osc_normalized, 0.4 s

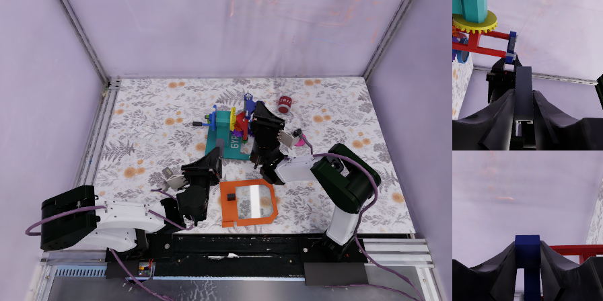R 411 -85 226, 96 -27 2, 3 1 -100, 24. L 231 60 238, 100 -6 0, 1 20 98, 18. Camera -194 15 965, 51 2 -86, 1 -100 -1

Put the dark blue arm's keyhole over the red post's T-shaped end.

[0.000, 0.007, 0.001, -0.003, -0.004, -0.017, 1.00, 0.000, 0.000, 0.000, 0.000, 0.000, 0.000, 1.00]
